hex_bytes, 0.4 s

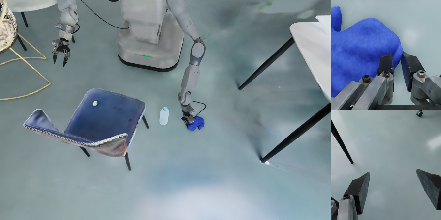R -613 1080 955, -26 64 -72, -94 0 34, 66. L 273 1592 790, 19 93 -32, -86 0 -51, 11. Camera 1610, 5 86 51, 100 -6 0

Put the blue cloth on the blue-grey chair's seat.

8008008008008008005698177EC7B87FC80180AFFF
